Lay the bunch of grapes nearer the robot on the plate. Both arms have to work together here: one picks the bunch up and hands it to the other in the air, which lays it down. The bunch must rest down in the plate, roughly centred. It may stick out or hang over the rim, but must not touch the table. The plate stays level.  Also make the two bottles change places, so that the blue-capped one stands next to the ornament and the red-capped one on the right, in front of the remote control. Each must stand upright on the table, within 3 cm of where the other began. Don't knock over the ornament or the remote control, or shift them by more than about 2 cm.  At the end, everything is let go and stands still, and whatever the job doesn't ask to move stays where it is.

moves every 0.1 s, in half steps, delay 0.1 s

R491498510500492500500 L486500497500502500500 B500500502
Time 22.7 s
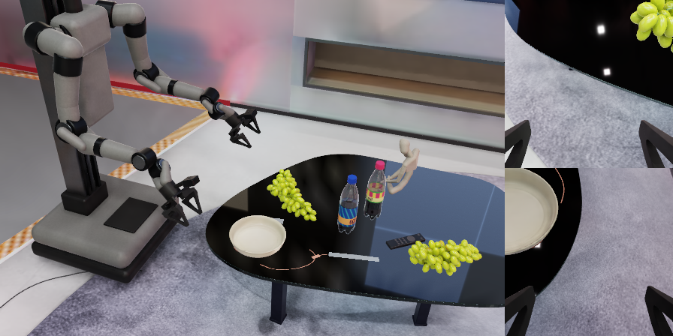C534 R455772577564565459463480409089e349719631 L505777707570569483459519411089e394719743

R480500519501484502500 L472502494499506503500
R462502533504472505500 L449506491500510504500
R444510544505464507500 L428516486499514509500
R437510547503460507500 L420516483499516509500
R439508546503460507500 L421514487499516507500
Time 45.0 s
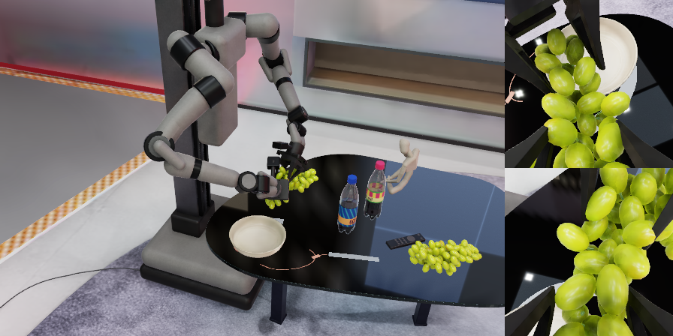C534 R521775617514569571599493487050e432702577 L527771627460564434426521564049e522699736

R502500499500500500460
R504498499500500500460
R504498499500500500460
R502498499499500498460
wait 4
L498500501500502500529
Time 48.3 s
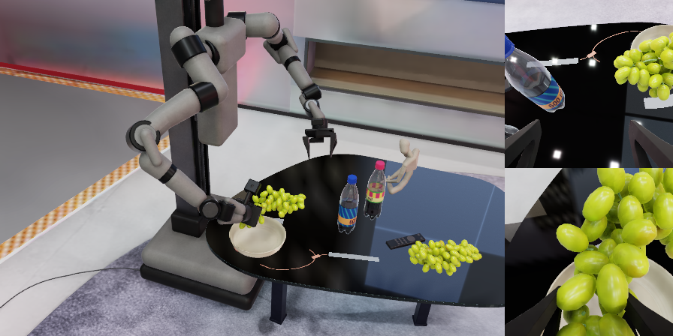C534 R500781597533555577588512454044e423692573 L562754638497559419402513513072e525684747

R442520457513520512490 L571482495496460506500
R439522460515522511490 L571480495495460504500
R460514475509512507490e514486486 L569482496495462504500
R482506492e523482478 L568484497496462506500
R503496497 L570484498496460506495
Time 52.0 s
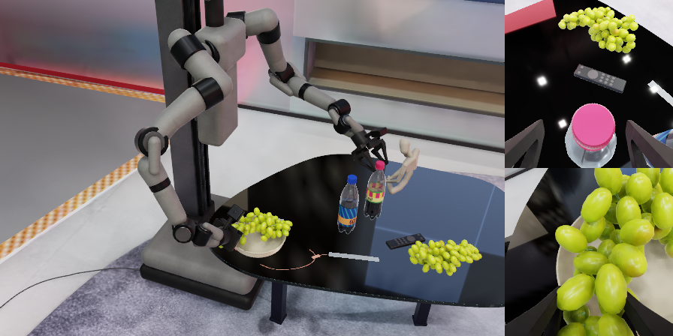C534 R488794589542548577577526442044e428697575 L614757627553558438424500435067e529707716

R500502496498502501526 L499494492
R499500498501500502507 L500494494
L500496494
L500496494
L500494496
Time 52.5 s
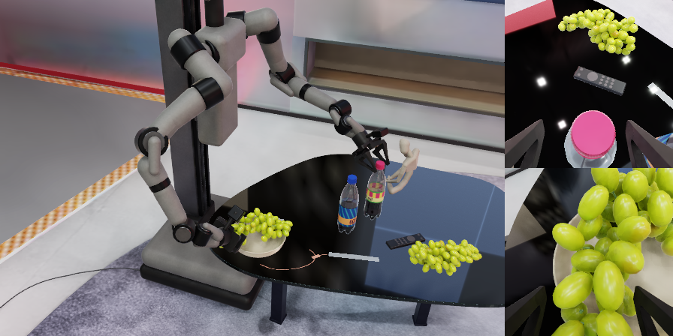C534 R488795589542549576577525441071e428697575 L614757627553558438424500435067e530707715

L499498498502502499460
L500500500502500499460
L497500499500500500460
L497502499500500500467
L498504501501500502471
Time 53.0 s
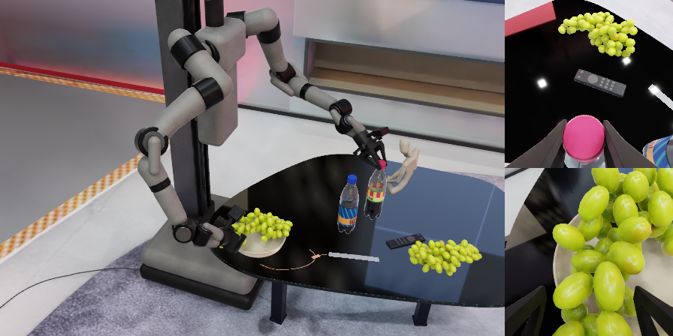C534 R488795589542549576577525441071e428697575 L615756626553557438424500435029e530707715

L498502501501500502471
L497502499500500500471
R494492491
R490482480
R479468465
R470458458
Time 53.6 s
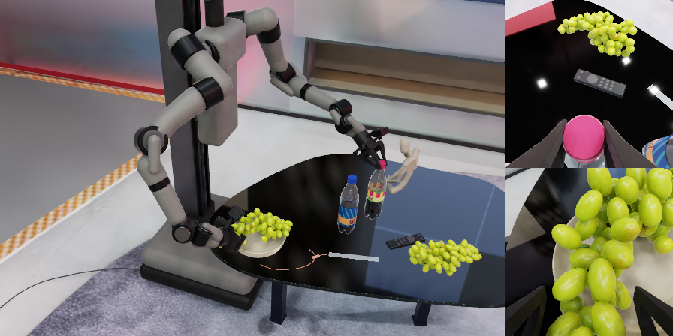C534 R488792585543549576576525441071e428694572 L615756626553557437424500435029e530707715

R484452461497502499500 L500486500
R503448469496504500500 L500472500
R530452490495508498500 L484456502500502500490
R543462506494510500500 L476446510499502498490
R552472522496510500500 L458464515499506498490e474506538
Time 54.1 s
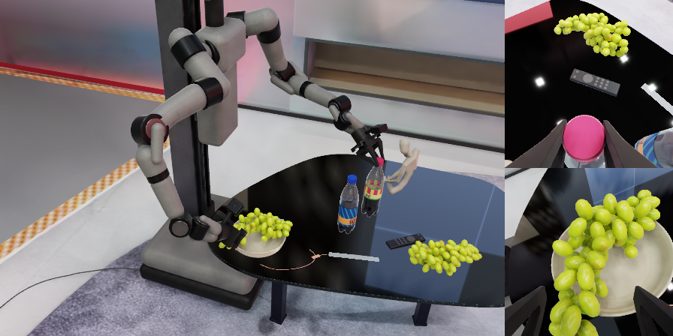C534 R491779578547550572574522437071e431680563 L611751626551558437423500437029e529706717

R556476521496510500500 L444490522499506498490e463514541
R562474516493512499500 L436506528500506500490
R567470516493512499500 L438504529502506499490
R563470518495512498500 L443496525501504497490
R562472516495512498500 L439494520499506498490
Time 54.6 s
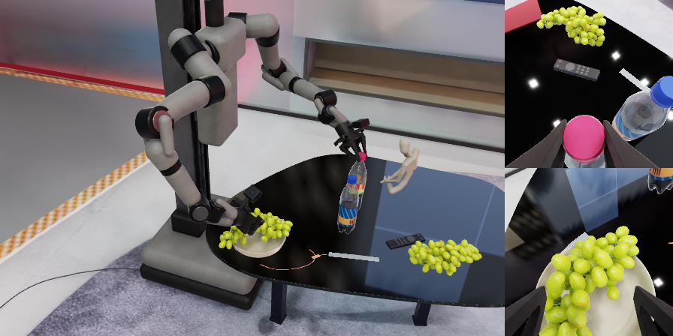C534 R505773584554553566568519429071e435673559 L596749630547558434418500442029e522707728

R562472516495512498500 L437496521500506500490e459504538
R565472517495512498500 L438496523500506500490e457502537
R565472517492512497500 L440498522499506498490
R568470518494512496500 L442496521499506498490
R571468517494512496500 L442494523500506496490
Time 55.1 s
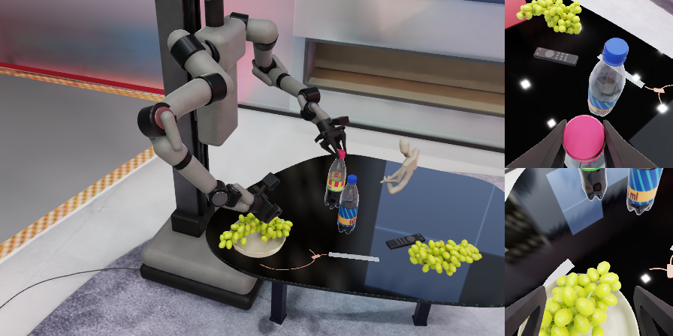C534 R520767589560555557560516422071e437671558 L578749634541559430415498448029e513707737

R571468517494512496500 L442494523500506496490
R571466517493512494500 L470496516
R572466518493512494500 L497496510
R572466518493512494496 L512490504
R572466518493514494500e512538513 L513488501
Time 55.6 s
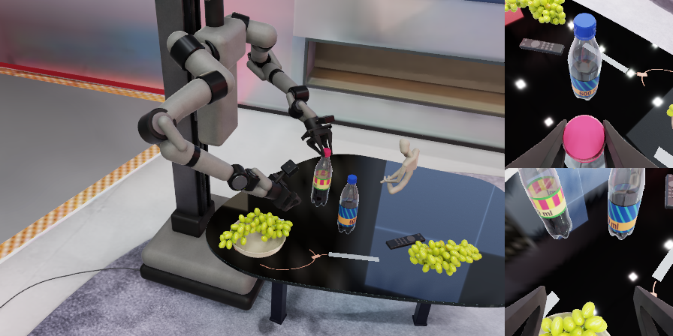C534 R536760594566557549553511416070e437677560 L568750637538559429413498451029e509704743

R573466516493514494500e520538511 L512488502
R574464518493512494500 L509490501
R578460516494512491500 L506494500
R572464523495510493500 L502498499
R567468521496510495500
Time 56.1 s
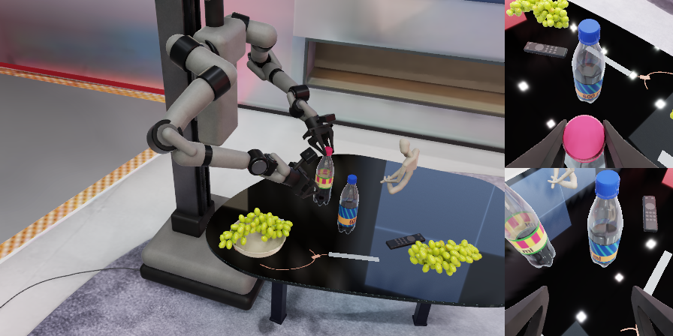C534 R551753598572558539544506410067e440686563 L569749637540558429413499451029e509704743

R561468517495510493500
R548474513496508495500e535518507
R527486508e525502498
R525488498497504497500
R523494499497506499500
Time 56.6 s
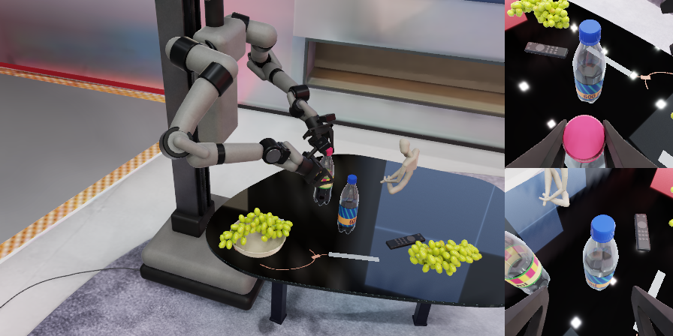C534 R563747603575557533539502408067e447693567 L569749637540558429413500451029e509704743

R522494506
R519494505497504499500
R518494501495504498500
R516496502e517500500
R515498500497504499500e517498500 Le508494503
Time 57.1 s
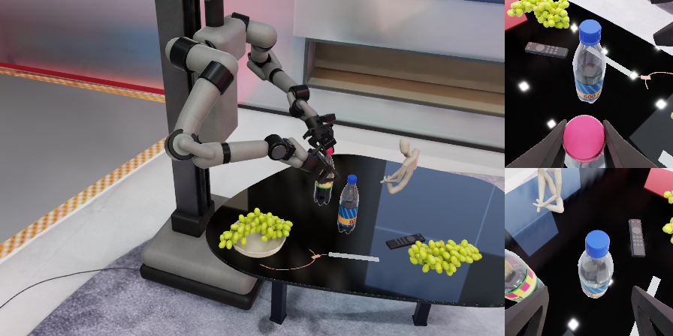C534 R568745604576557530536501407067e451696568 L569749637540558429413500451029e509704743

R519494499 Le508492503
R512496502
R504500500 L493508499
L494506500
L496504501
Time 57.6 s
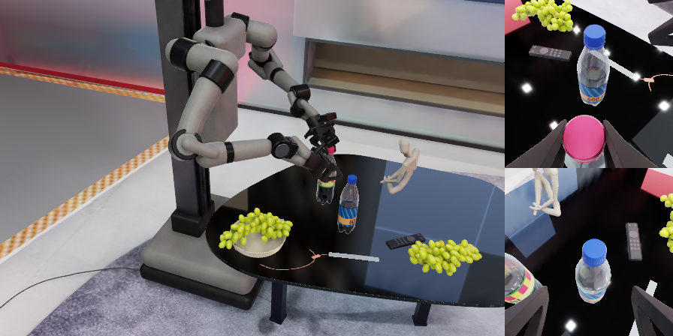C534 R570744604577557529535499406067e453696568 L570748637541557429413501450029e510703744

hold
hold
hold
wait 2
R512508504
R525516507
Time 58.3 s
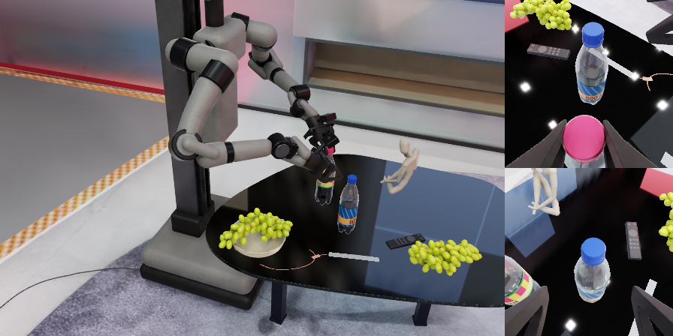C534 R570744604577557528535499406067e453696568 L570748637541558429413500450029e510703744

R542526513
R554532517
R557532518
R553528520
R546522518
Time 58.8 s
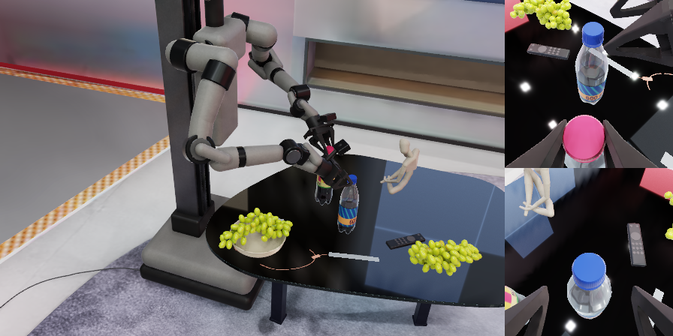C534 R581753606577558527534499406067e462703574 L570748637541558429413500450029e510703744

R540518518
R526508511
R511500506
R503496501
R500498500500500500460
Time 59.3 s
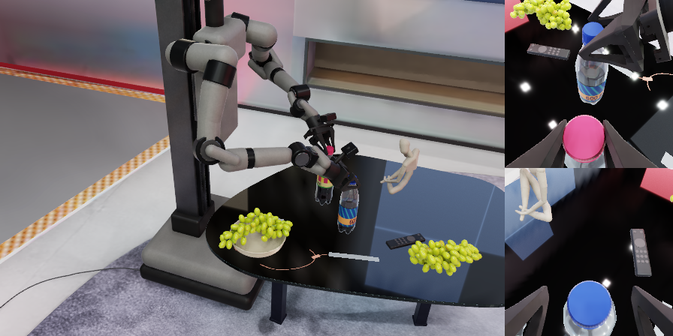C534 R587757609577557528534500406067e469706579 L570748637541558429413500450029e510703744

R501498502500500500460
R501498502499500498460
R500498500500500500467
R500500500500500500471
R500502500500500500471
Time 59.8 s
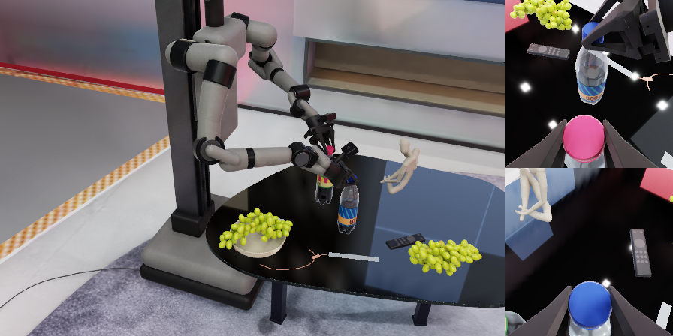C534 R587757609577557528534500406029e468706579 L570748637541558429413500450029e510703744

R500500500500500500471
R500488500
R500478500
R501460502
R506442498
R510452494
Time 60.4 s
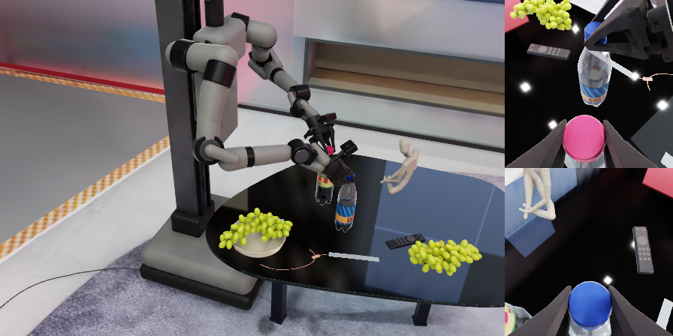C534 R585754610576559528535501406029e468705578 L570748637541558429413500450029e510703744

R511468491500502494490
R507486495
R506488498
R506488498
R506488498
R506490498
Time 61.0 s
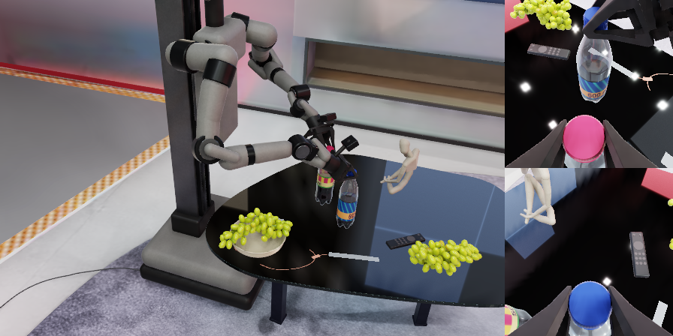C534 R586750609577558528534500406029e468704577 L570748637541558429413500450029e510703744

R504494499
R502496499
R502496499
hold
hold
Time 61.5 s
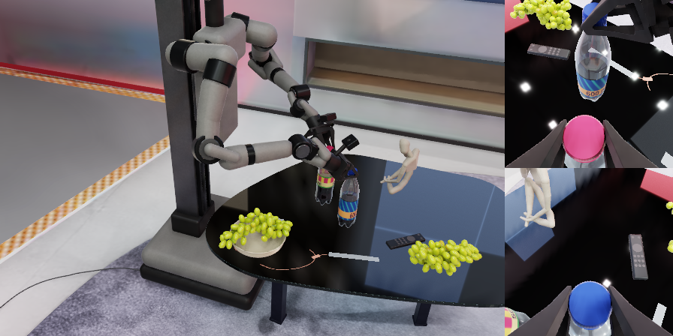C534 R587749609577557528534500406029e468704577 L570748637541558429413500450029e510703744

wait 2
R512500508
R524500516
R543498532
R556500542
R561498549498500501490
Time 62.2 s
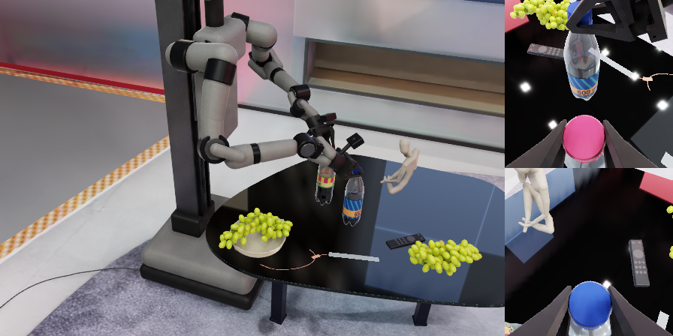C534 R592749612577557527533500406029e473705580 L570748637541558429413500450029e510703744

R563496548
R563496548
R561496549500500500490
R560498551
R560498551500500500490
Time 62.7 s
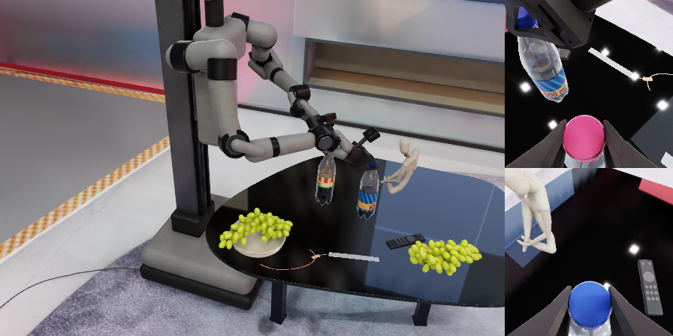C534 R607750622578557526532500405029e488706589 L570748637541558429413500450029e510703744

R546516540
R532530530
R511540517
R501536513
R499518509
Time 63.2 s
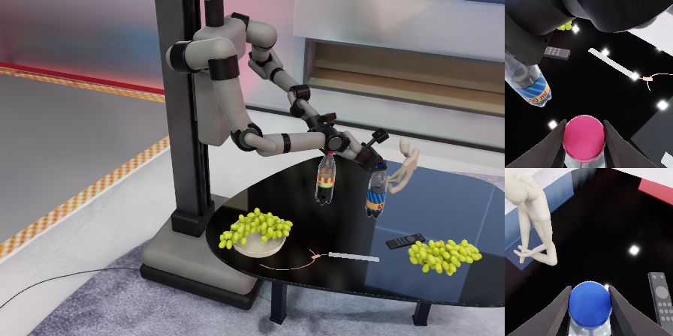C534 R615755627578557525531500405029e496706597 L570748637541558429413500450029e510703744

R500508511
R499504507500500500536
R499504507500500500536
R499504507500500500532
R494512502499498503512
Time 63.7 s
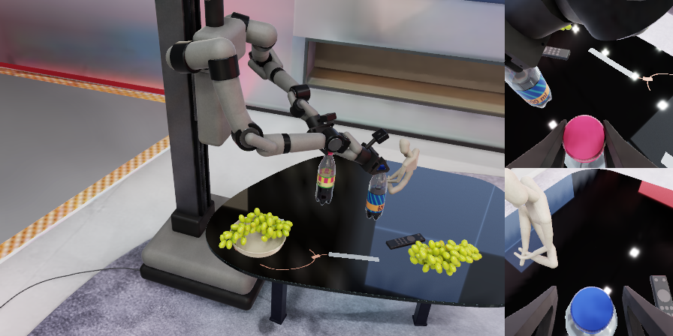C534 R616755628579556526531500405058e497706598 L570748637541558429413500450029e510703744

R494512500
R494508502
R496508501
R498506501
R488496496
R478484494
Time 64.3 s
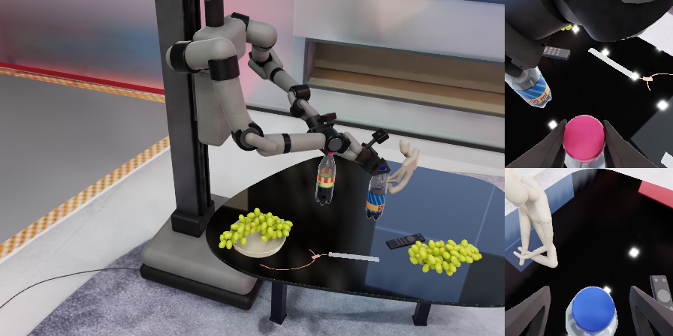C534 R616755628579556526532499405064e497706598 L570748637541558429413500450029e510703744

R463470489
R451468485
R444470477
R444472473e445510466
R441482466e443510467
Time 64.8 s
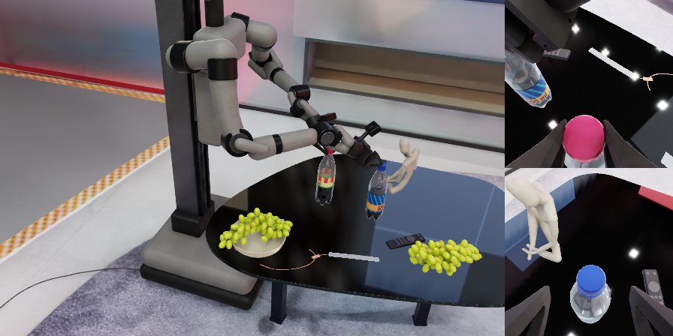C534 R607746625579556527533499405064e488707590 L570748637541558429413500450029e510703744

R442488459501498502500
R444498451
R446500451499496503500
R446500453
R446500451501496502500
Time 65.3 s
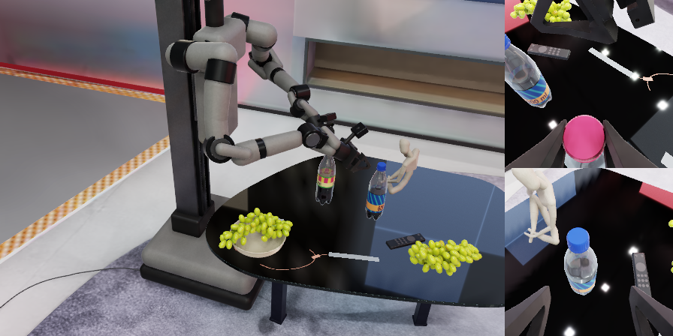C534 R594743615578556528534498406064e475706581 L570748637541558429413500450029e510703743

R446498453 L506500487
R448500450501496502500 L513500473
R447500454 L524498452
R446498453501496502500 L533496437
R447498454 L536492429
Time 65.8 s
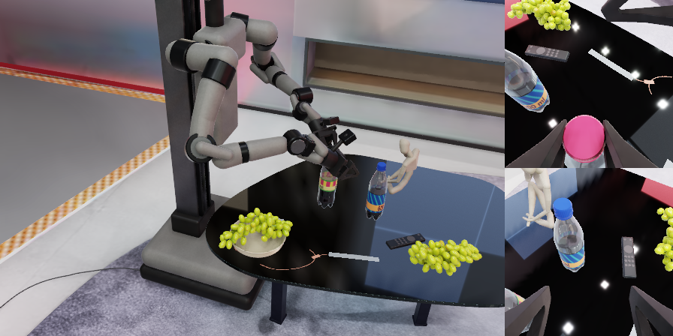C534 R582741602577557530537499407064e462700571 L573750632541559430413500450029e512706738

R446500453501496502500e446470474 L536490429
R446500457501494502500 L534490428
R445502460501494502500 L532492429
R446502457 L532494429e513526424
R445500455501496502500 L532496429e510522423
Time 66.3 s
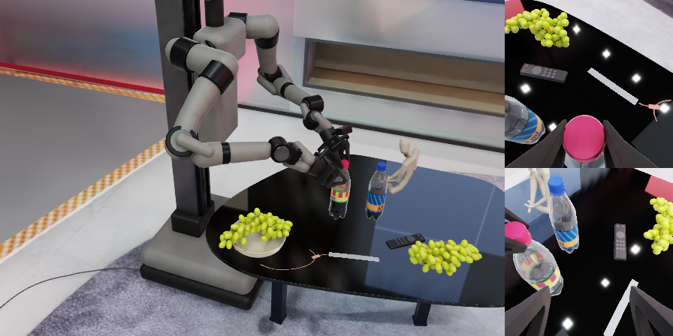C534 R571740591576557532540499408064e450693565 L580750617541558430414501449029e519711723

R444502458501494502500 L521514444
R446502457501494502500 L517528463498500501490
R444502458501494504500 L505536481
R444502458501496504500e494398470 L496532489
R463504478e503430480 L498514494
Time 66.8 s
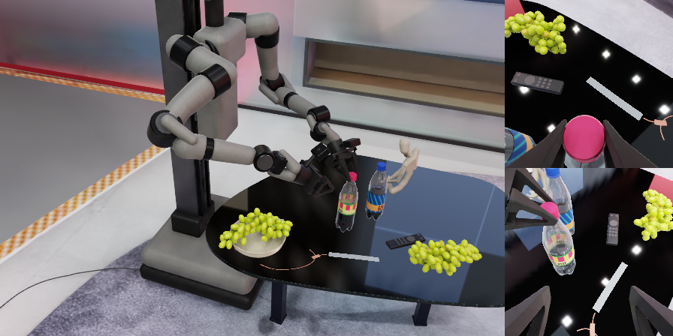C534 R559738579575556535543499410064e441677559 L586755607541559430414500449029e520715711

R483510490 L497508497
R496508500 L495506498498500501536
L495504498498500501536
L496506500501500502532
L496506501501500502512
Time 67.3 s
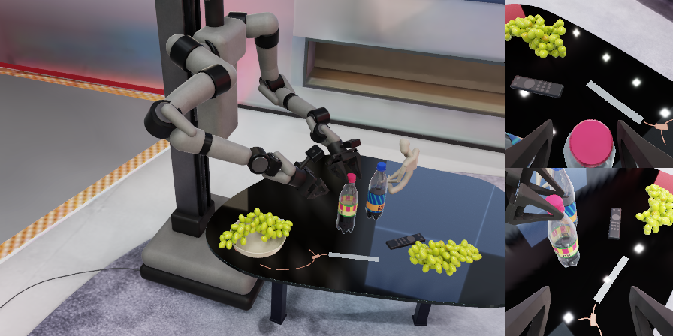C534 R554739577574557537545499411064e442668556 L586756606542557429414500449052e520715710

L496506501
L498504501
hold
hold
L495492509
L490482517
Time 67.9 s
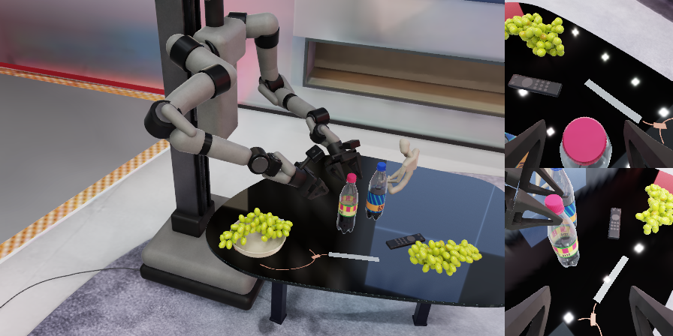C534 R554739577574557537545500411064e442669556 L586756606541557429414500449064e520715710

L481472533
L476472546
L488484535e481504527
L491486532e480506521
L484484530
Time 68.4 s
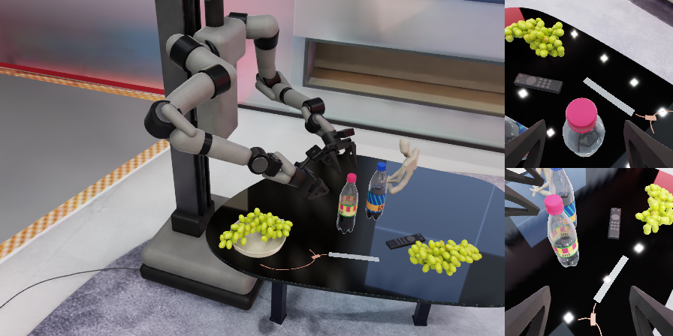C534 R554739577574557536545500410064e442669556 L581749611541556428413500450064e517715717

L483474526
L494492522
L492496518
Re506490498 L495490519
Re506490498 L495490519
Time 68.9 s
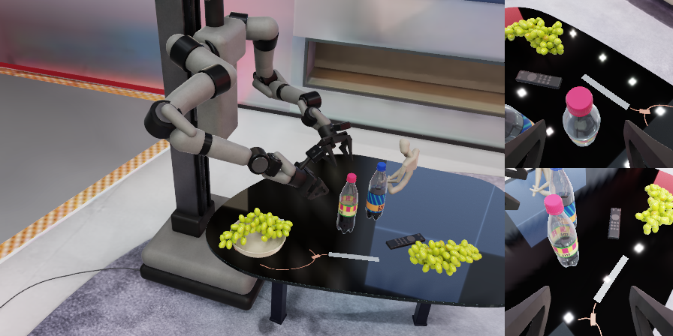C534 R554739577574557536545500410064e442669556 L578745615540556428413499451064e514715721

R502494499 L496492517
R506490498 L496494517
L498494516
L496494517
L494496513
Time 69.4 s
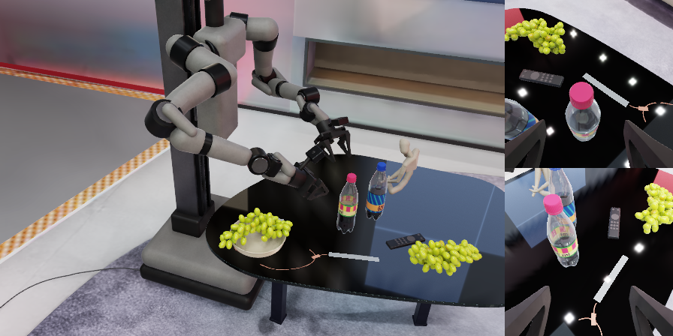C534 R554739577574557536544500410064e442668556 L576742619540556428413499451064e513714724

L500500511
L503502507
L502502506
L501502504
L501502504
L501500504
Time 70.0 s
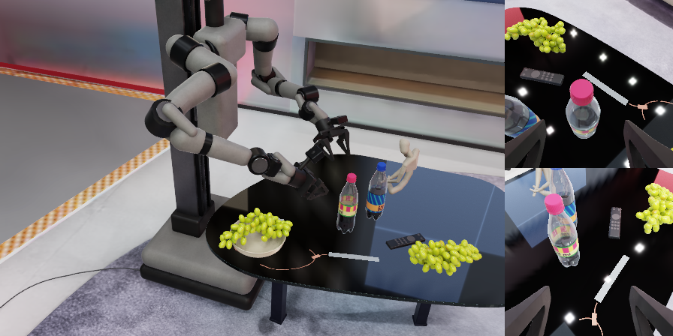C534 R554739577574557537544500410064e442668556 L576741620541557428413499450064e513714725

hold
hold
hold
hold
hold
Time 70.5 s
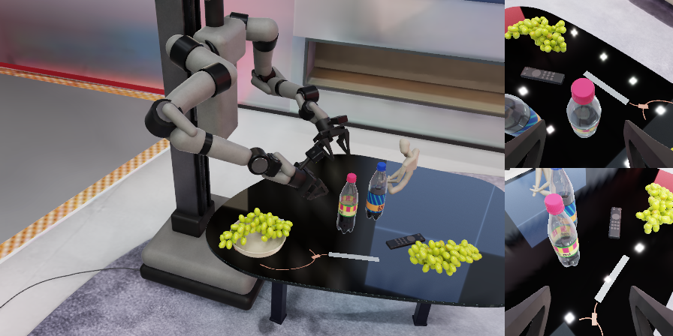C534 R554739577574557537544500410064e442668556 L576741620541557429413499450064e513714725

hold
hold
hold
hold
hold
